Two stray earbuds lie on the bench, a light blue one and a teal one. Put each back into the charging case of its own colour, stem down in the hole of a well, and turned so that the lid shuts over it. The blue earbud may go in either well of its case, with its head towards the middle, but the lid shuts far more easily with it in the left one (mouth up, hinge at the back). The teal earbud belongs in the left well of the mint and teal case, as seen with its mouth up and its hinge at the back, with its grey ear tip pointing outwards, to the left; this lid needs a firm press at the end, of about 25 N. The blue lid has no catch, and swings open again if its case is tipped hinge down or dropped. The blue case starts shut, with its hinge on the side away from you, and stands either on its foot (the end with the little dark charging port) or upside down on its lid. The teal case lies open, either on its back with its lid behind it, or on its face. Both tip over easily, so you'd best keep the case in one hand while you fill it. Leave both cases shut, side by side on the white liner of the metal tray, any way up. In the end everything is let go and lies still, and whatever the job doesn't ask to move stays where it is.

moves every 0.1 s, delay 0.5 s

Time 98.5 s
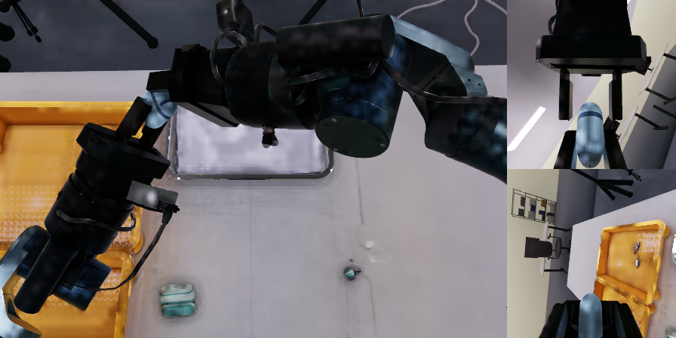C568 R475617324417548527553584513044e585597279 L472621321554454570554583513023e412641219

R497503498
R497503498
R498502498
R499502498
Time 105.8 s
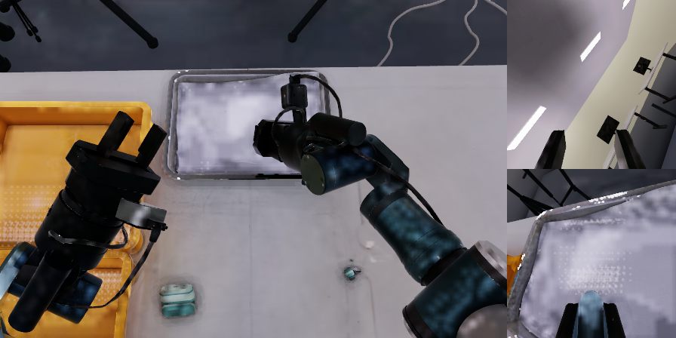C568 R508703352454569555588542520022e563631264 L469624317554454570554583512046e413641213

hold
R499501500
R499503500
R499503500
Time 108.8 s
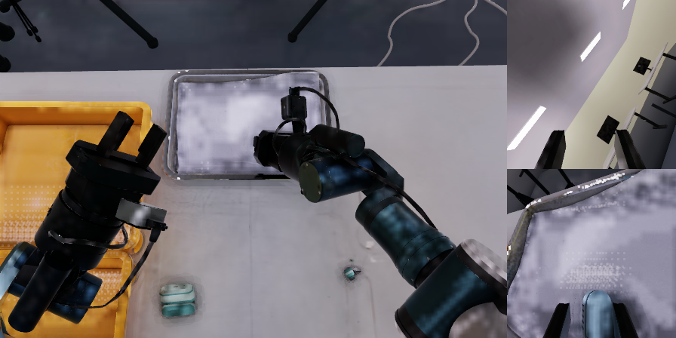C568 R508706351454569556588543520039e562631264 L469624317554454570554583512046e413641213

R513492495
R511494496
R506492497
R503488498
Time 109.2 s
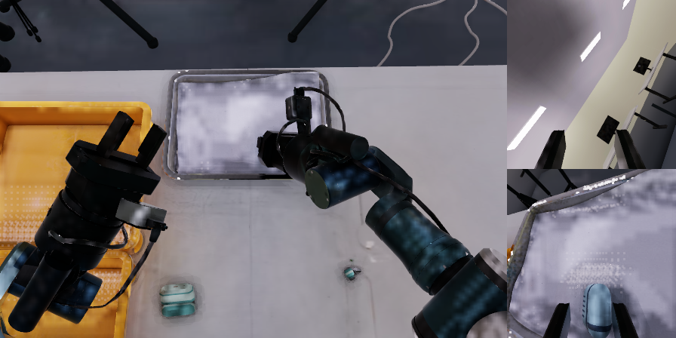C568 R511703349454569556588543520039e567632262 L469624317554454570554583512046e413641213

R502485498
R503487498
R503493499
R503498500
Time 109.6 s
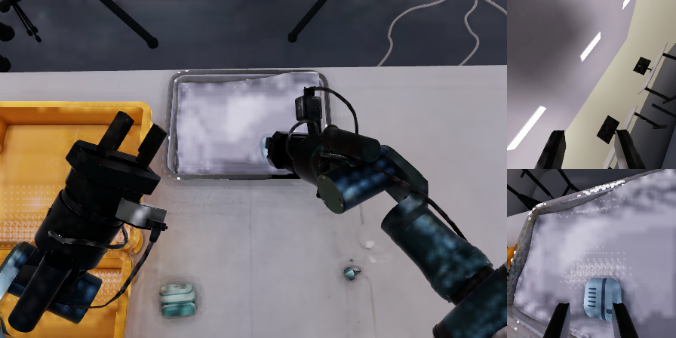C568 R514700347454569556588543520039e573633259 L469624317554454570554583512046e413641213

R503500500
R503500501
R503500501
R503500501
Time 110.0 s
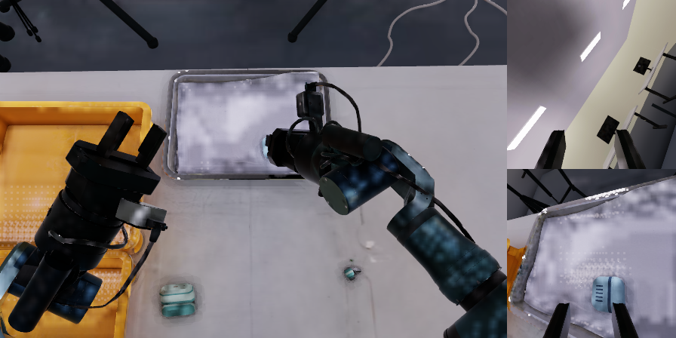C568 R514695346454569556588543520039e575633258 L469624317554454570554583512046e413641213

hold
hold
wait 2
L506497498502502502500e498499505
L521488493510508508500e491495517
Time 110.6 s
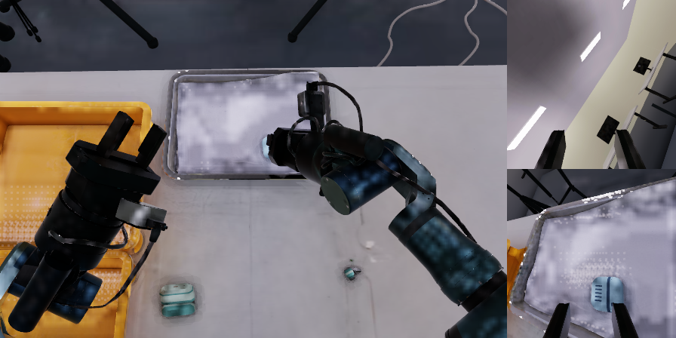C568 R515695346454569556588543520039e575633258 L469624317554454570554583512046e413641213

L538479484520516516500e482488535
L547480473528522523500e475478548
L547488463533527528500e472467556
L536501458536530533500e472456558
L517516460537530537500e474445555
L493527470535528538500e477438547
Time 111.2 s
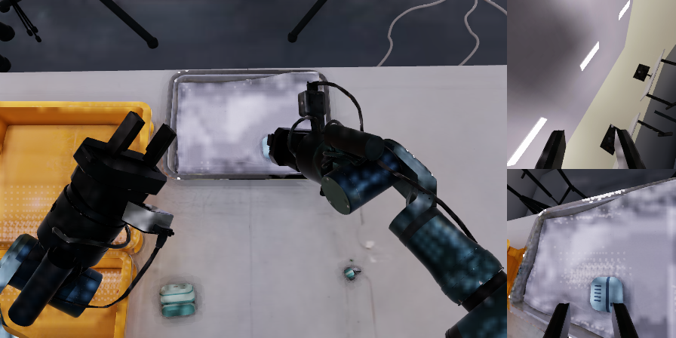C568 R515695347454569556588543520039e575633258 L477619314567452556546587519046e409637221

L470531482531525538500e480435536
L454528494526520536500e484438523
L448521503520514532500e488447513
L454512506514509524500e491459505
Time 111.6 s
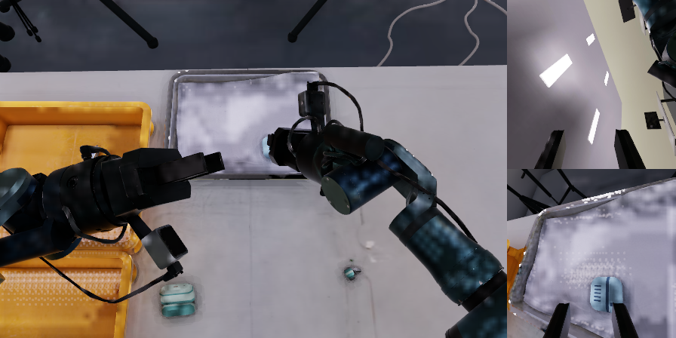C568 R515695347454569556588543520039e575633258 L493619296598479501518585550046e398621241

L469505506508505515500e495475502
L487502503504502506500e499490501
L497500502
L500500501
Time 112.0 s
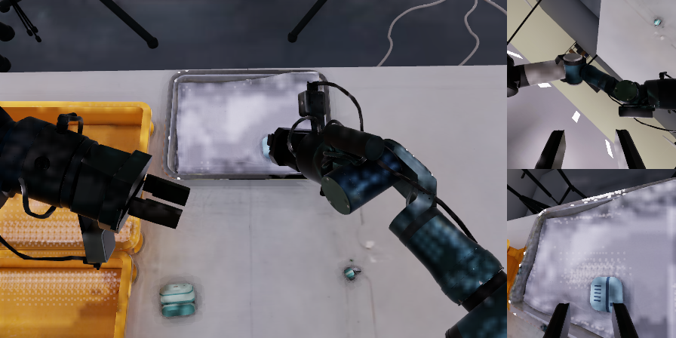C568 R515695347454569556588543520039e575633258 L477630291589535472498565576046e391599252

hold
hold
hold
R497499500501500500500e499500500
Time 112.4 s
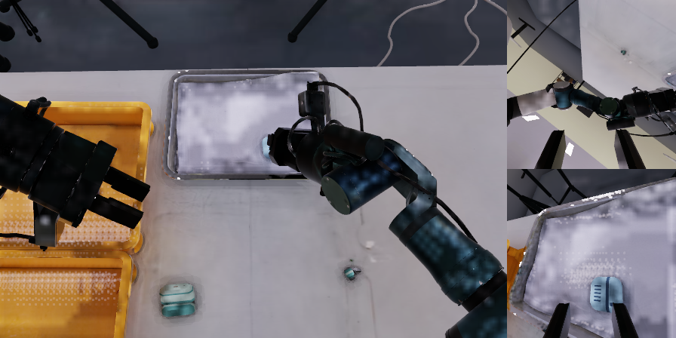C568 R515695347454569556588543520039e575633258 L469632292583548471493559580046e389591253

R491497502503499500500e497499502
R480494504506497500500e495498506
R469490505508495501500e492496509
R459487502510493502500e490495511
R450484498512490503500e489493512
R442482491513486504500e487492514
R438482482513482505500e487491514
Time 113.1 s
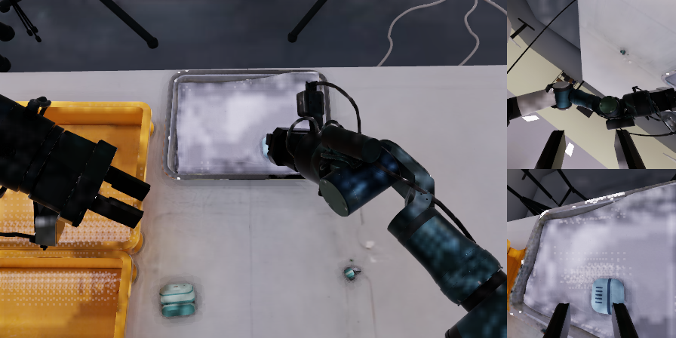C568 R512694348454566559588542522039e574633259 L469632292583548471493559581046e389591253

R435485470511478505500e486489515
R437490458508475505500e486488515
R442496446506471504500e486488514
R453505436502469502500e486487513
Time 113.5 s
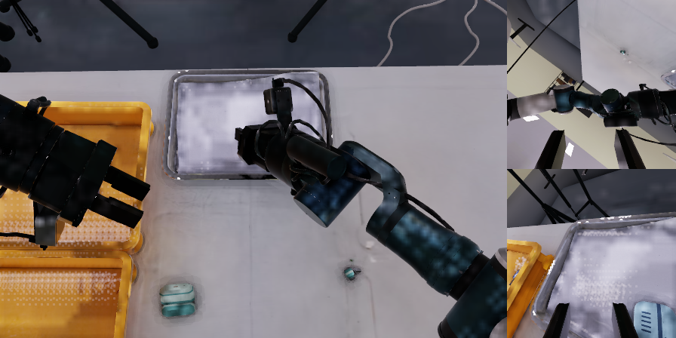C568 R493688347443554562582542540039e570630263 L469632292583549471493559581046e389591253

R467514430498468498500e487488512
R482522428496468494500e488488511
R498528430494469491500e489488510
R512530436492472488500e490488509
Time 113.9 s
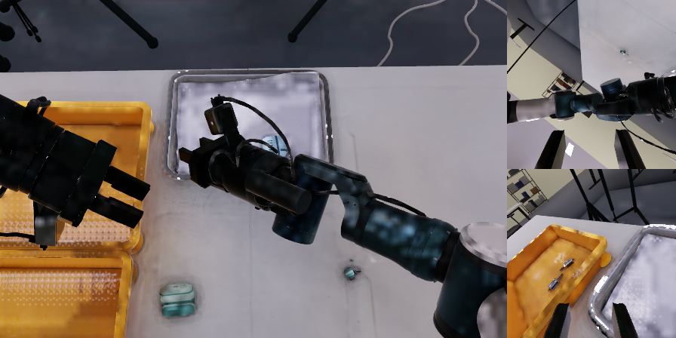C568 R466683326417540539554542573039e564625270 L469632292583549471493559581046e389591253

R524530446493476486500e492488509
R529527457493480486500e493489507
R530523467494484486500e494492506
R525516478496488489500e496493504
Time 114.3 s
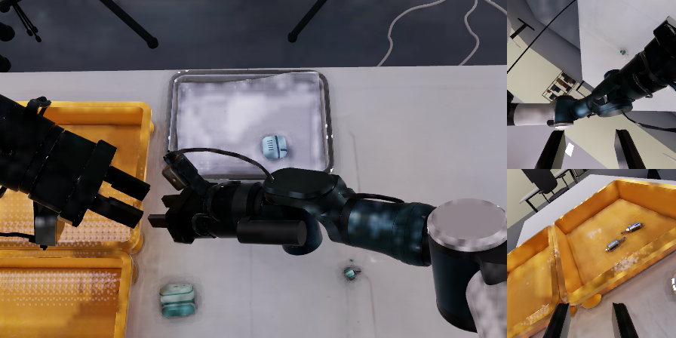C568 R461691300412547501525545586039e560620274 L469632292583549471493559581046e389591253

R515509487498493494500e497496503
R506504495499497497500e498498501
R501501497
R499500498
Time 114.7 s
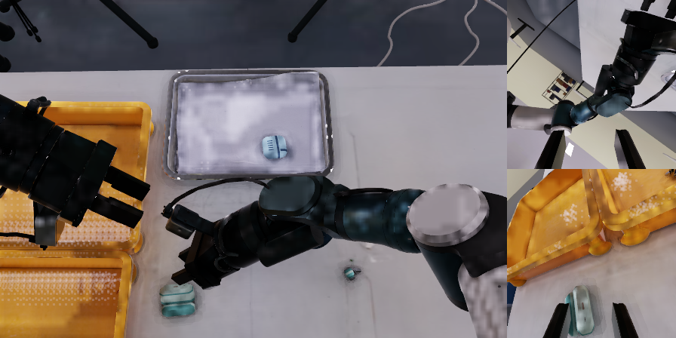C568 R474703281429563470509551586039e557616277 L469632292583549471493559581046e389591253

R499499498
R499499498
hold
hold
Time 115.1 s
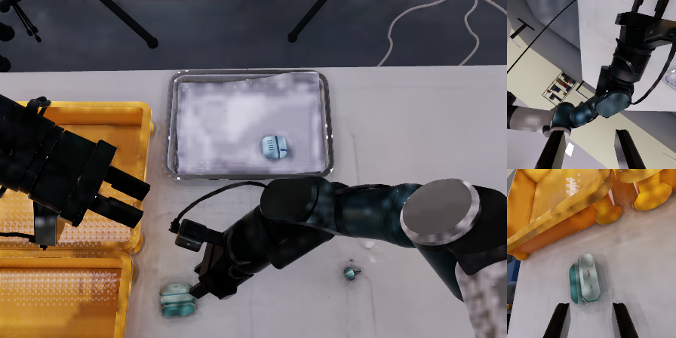C568 R477705280433566466507551586039e556615277 L469632292583549471493559581046e389591253

hold
R497502498500500501494
R494504497500500501494
R493504498
R495502499
R496503499e501507495
R497504499e501509494
R496504499
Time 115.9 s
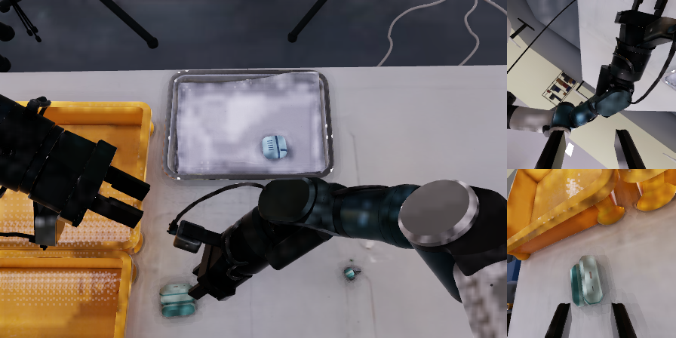C568 R476705279432565466507551586034e555616277 L469632292583549471493559581046e389591253

R496504499
R496503499
R497503499
R498503500
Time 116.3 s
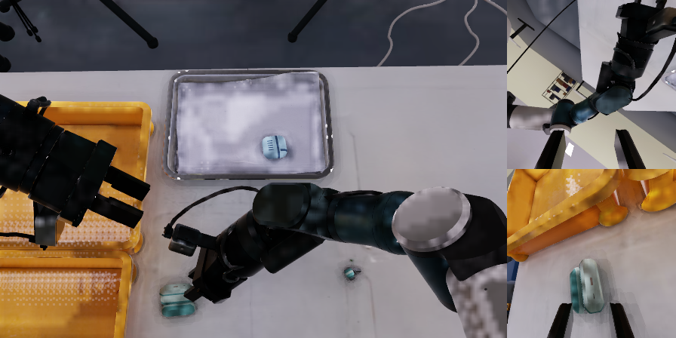C568 R474706278433565466506551586034e554618275 L469632292583549471493559581046e389591253

R498502499
R498502500
R498502500e502505496
R499502500e503506496
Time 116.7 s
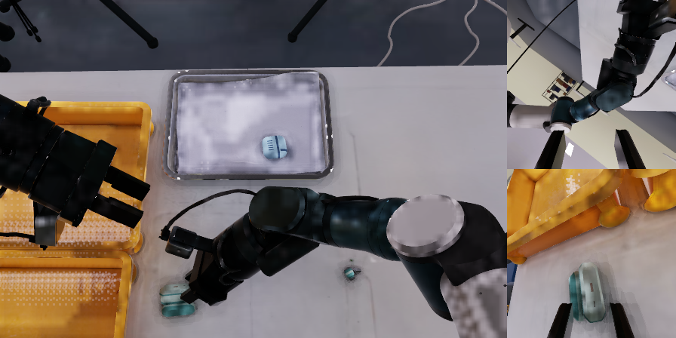C568 R472708277432565466507551586034e553620274 L469632292583549471493559581046e389591253

R498501500
R498502500
R498502499
R499502499
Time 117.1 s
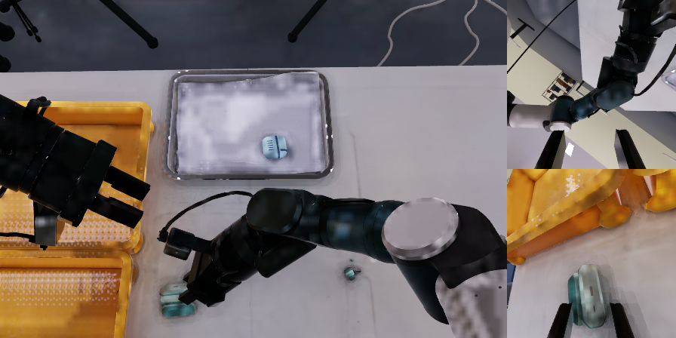C568 R472709277433565466506551586034e552621273 L469632292583549471493559581046e389591253

R499502500
R499502500
R498502500
R498502500
